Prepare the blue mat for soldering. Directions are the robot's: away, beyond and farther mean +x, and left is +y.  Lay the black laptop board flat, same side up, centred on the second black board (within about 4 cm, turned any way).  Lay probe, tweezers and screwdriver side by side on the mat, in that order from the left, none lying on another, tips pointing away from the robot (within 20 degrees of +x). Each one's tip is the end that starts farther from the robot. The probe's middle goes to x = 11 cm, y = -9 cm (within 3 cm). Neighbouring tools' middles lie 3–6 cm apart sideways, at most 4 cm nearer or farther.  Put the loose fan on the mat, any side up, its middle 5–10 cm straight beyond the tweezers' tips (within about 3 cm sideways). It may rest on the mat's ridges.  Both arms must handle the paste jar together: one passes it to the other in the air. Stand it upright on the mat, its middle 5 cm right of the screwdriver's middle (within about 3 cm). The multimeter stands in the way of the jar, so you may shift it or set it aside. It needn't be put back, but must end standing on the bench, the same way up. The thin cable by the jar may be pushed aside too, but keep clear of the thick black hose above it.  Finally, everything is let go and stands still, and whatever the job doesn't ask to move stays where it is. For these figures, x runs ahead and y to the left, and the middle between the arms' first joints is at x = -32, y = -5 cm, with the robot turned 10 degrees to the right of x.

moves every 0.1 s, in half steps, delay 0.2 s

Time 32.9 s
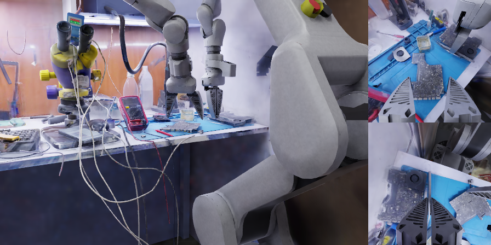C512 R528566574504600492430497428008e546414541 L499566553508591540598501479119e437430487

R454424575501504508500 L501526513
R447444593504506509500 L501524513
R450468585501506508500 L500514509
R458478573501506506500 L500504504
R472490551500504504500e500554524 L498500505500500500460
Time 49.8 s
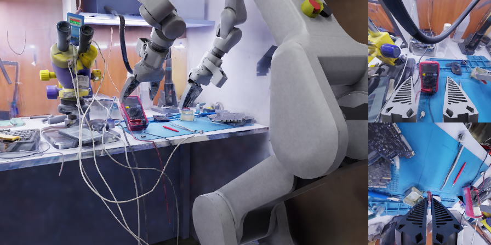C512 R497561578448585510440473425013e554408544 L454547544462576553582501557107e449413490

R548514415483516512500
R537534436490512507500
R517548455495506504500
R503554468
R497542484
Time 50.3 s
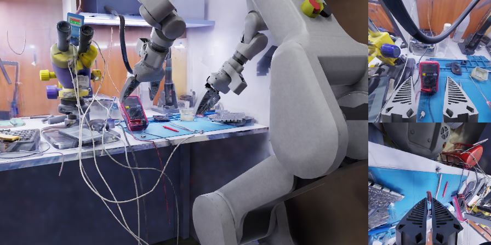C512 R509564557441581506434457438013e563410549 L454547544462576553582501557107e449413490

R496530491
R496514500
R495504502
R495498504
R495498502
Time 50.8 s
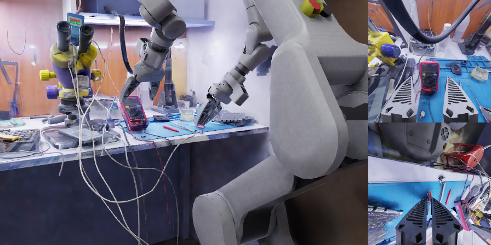C512 R509572554441580506434456439013e560419552 L454547544462576553582501557107e449413490

R495498502
R496498502
R496498502
R496498502
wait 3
R500496500500500500514 L495510509503500501500
R500494500500500500511 L488522516505500502500
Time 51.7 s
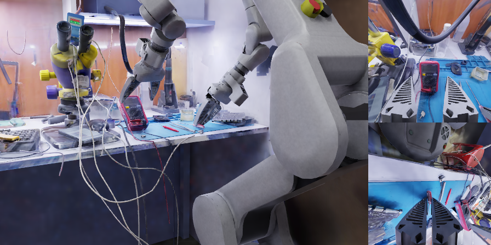C512 R509572554441580506434456438013e560419552 L454547544462576553582501557107e449415491

R500496500500500500507 L487530525506500504500
L489532529507500506500e541536539
R509484500 L489528525506500504500e543530533
R516468502 L494522520506502504500
R530442513501490493500 L492520517
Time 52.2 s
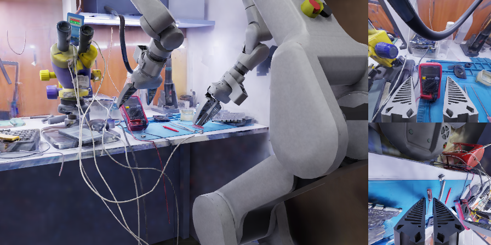C512 R508570555440580507435456438022e559415550 L450553549459572556581500558107e453421496

R536420523502482486500 L494520516503500503500
R528416544509462472528 L499512512
R520422555514446463528 L502504505
R514426571518438457515e472434423 L501500502500502500460
R514430571517436455500e482460445 L501498502500502500460e512494503
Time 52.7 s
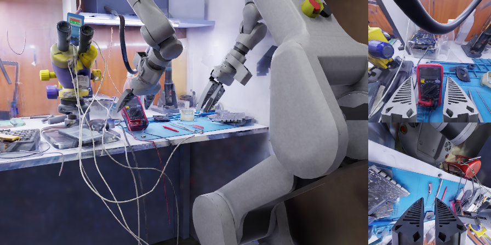C512 R514556559451587498443466425041e557400540 L448556552458570558581501558107e457425499

R508434568515444460500 L503500503500500500460e515494504
R508442558512450464500 L503500501500500500460
R509460540510464474500e489500490 L501500502500500500460
R507472532509476481500e509498505 L501500502500500500460
R505484517505490491500
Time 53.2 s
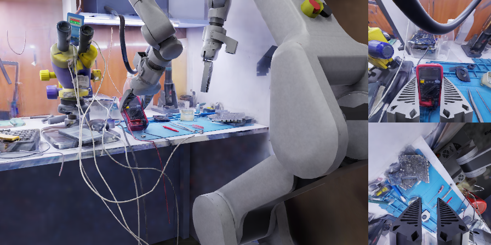C512 R518541572486599492481490402049e549393527 L448556552458570558581501558078e458425500

R503492512
R506498504
R508498503
R508498503
R506500504
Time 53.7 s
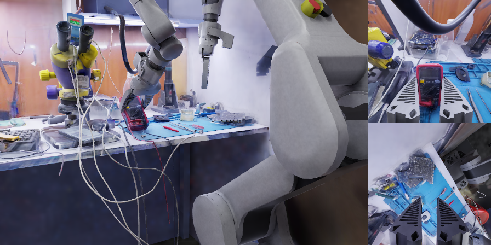C512 R518539575492599494488493401049e550392528 L448556552458570558581501558078e458425500

R505500502
R504500500
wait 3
L503486503500502500490
L507472506500504500490
L532476523500514500490
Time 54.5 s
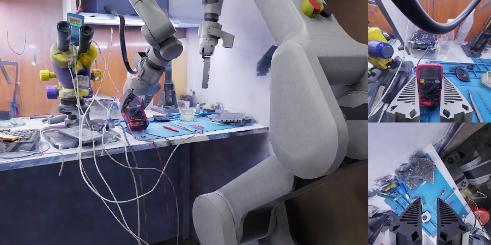C512 R518539575493600494488493401049e550392528 L448556552458570558581501558078e459424500

L553490540500524500490
L555500541502524499490
L547504536502520499490
L529514520500512500490
L514520507
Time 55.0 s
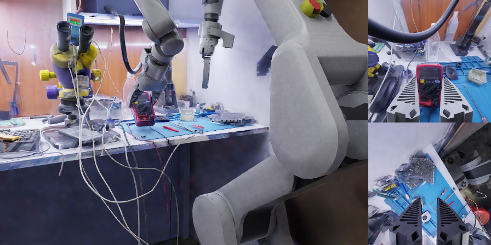C512 R518539575493600494488493401049e550392527 L457553558466570563589501547078e461420499

L507514501
L503506501
L502498504
L502498504
L502498504
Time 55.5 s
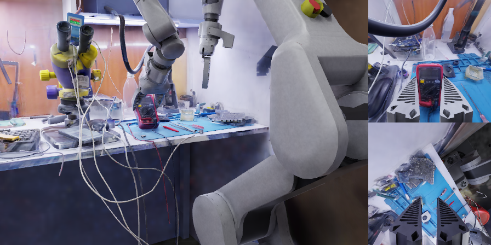C512 R518539575493600494488493401049e550392527 L459556560468570564590501544078e462422500

L503498503
L503500503
L502498504
L501500502
hold
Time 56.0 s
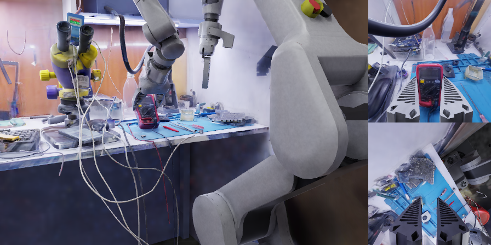C512 R518539575493600494488493401049e550392527 L460556560469570564590501543078e462422501

hold
hold
hold
L500500500500500500534
L500500500500500500534
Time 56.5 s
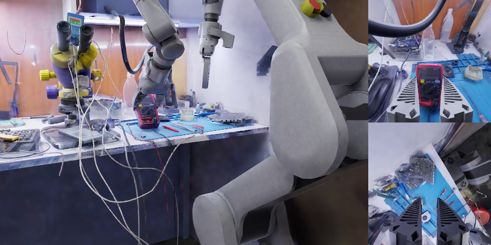C512 R518539575493600494488493401049e550392527 L460556560469570564590501543078e462422501

L500500500500500500532
L500500500500500500507
hold
hold
hold
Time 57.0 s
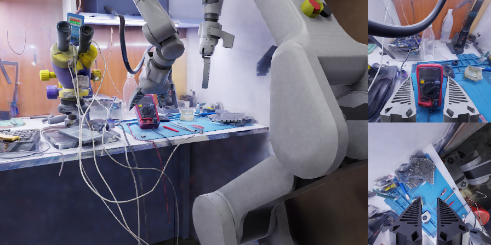C512 R518539575493600494488493401049e550392527 L460556560469570565590500543111e462421500

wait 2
L504488489497500499500
L510478478495500498500
L517462460489500496500
L516450447485498496500
L497458444487492495500
L476472445492488497500
L448502446497482499500
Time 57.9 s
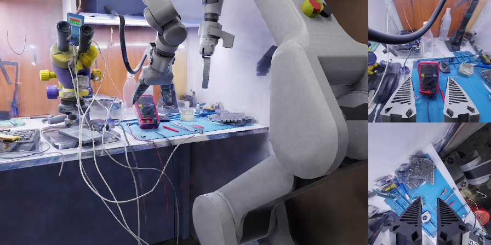C512 R518539575493600494488493401049e550392527 L464549552472575559590500543111e459413496

L427524449500476500500
L431548473503478503460
L439560496507482506460
L456554504507488506460
L472542501504492505460
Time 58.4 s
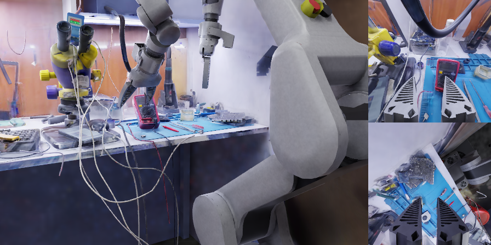C512 R518539575493600494488493401049e550392527 L450552544462575555582500557080e454415494

L489522500503496501460
L497510497500498500478
L499502498500500500494
hold
hold
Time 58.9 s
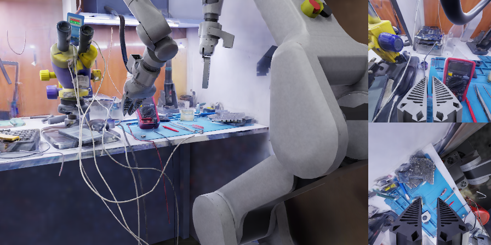C512 R518539575493600494488493401049e550392527 L445559544458572555579500561014e455426499

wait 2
L495516509501500502500
L488530518503500503500
L482546528507500506500
L478556534510500507500
L477546517506498504500
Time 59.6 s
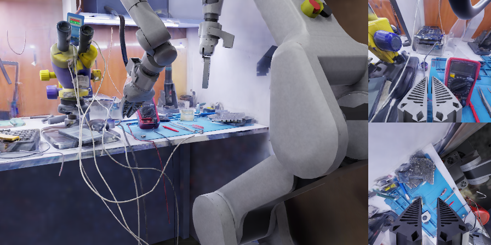C512 R518539575493600494488493401049e550392527 L442563548456569557579501561012e456432500

L475532498503496501500
L471514493503496501535
L468504492503496501535
L470500507504496505519
L472500521507498506500
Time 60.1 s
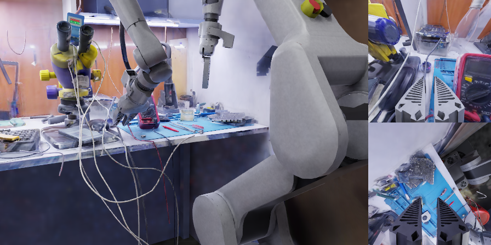C512 R518539575493600494488493401049e550392527 L436570549453566558578500563036e456442501

L482500514e489516494
L493500505e486506493
L491502495
L497502497
L497502497
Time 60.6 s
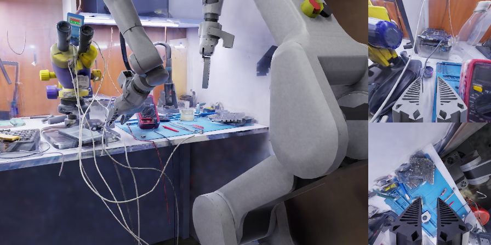C512 R518539575493600494488493401049e550392527 L432570552451563560578500563046e454444501

L497502497
hold
hold
hold
hold
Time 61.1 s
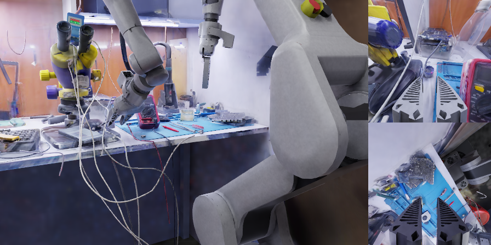C512 R518539575493600494488493401049e550392527 L432570551451563560577500563046e454445500

L492502508501500502500
L486502517504500505500
L483502525507500506500
L481504526509500505500
L480502524509500505500
L482502523507500506500
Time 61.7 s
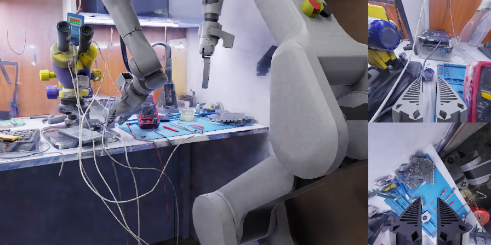C512 R518539575493600494488493401049e550392527 L429571555449560561577501564046e455447501

L492500517
L496498506e491508495
L496498502502500499460e489504494
L495500498500498500460
L497500499500500500465
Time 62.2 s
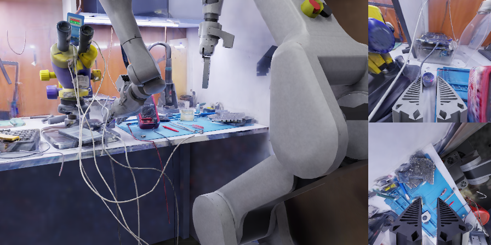C512 R518539575493600494488493401049e550392527 L427571559448556564577500563041e455451501

L497500499500500500464
L497500499500500500464
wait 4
L510494487497500497490
L521486478493500494490
L533480466490500493490
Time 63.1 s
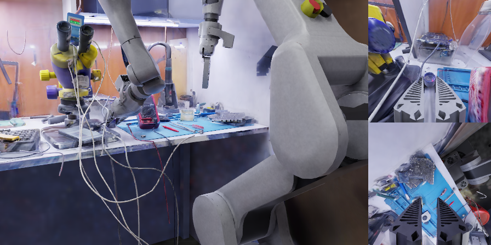C512 R518539575493600494488493401049e550392527 L428571558448557564578500563036e455449500

L539480459488502492490
L558476444484508489490
L572470431481512487490
L585454434482524488490e482418479
L594440445484536489490e484406474
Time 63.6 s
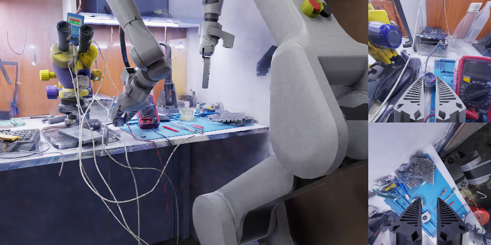C512 R518539575493600494488493401049e550392527 L438567547455568558580501560036e454439500

L600446473490544493490
L614454505498550496490
L619476533504550500490
L620494550507550501490e533504516
L621502560509548500490e522514514
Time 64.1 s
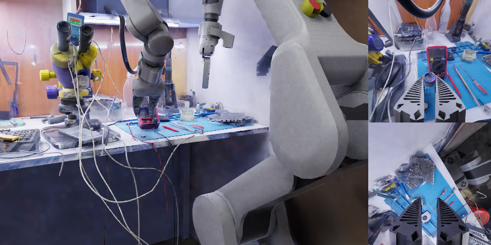C512 R518539575493600494488493401049e550392527 L463557539480575563595500530036e455422497

L609506559510540502490
L611504565512534501490
L614504570511528500490e526522515
L608502577511520500490e521528513
L593502582511510500490
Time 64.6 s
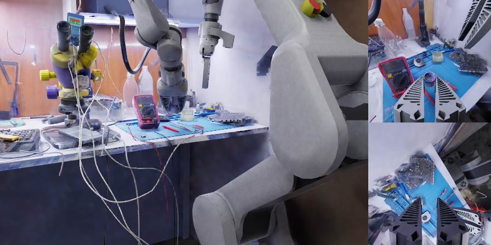C512 R518539575493600494488493401049e550392527 L495556557505568573600500493036e465425502

L583502575511504500490
L573504566511502500490
L554504548506500499490
L538504531504500500490
L518504516
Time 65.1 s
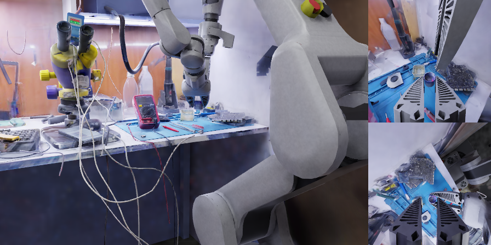C512 R518539575493600494488493401049e550392527 L513556574509561578599500489036e472431505

L508504503
hold
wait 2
R496514502
R495528502
R488546503
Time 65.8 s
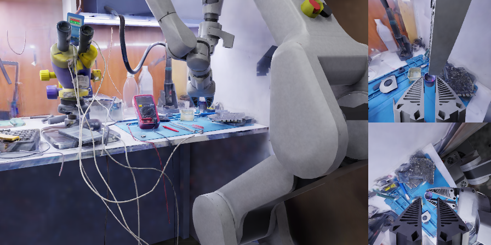C512 R518539575493600494488494401049e550393528 L516556577509560579599501489036e475433506

R484556503e498538536
R487550501e501534532
R493542494
R498536495
R493534494
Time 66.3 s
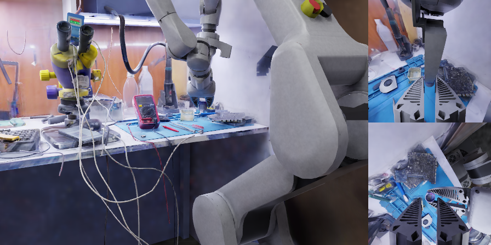C512 R517549576493600495488494401049e548399533 L516556577509560579599501489036e475433506

R491532495
R491530495
R492518497
R493508499
R493502499499500503460
